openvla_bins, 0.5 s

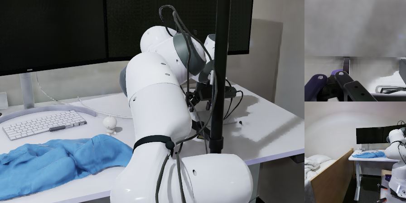R 191 34 1462, -10 72 68, -96 10 -25, 66. Camera 567, 0 -93 -36

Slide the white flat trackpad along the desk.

128 128 128 128 128 128 190
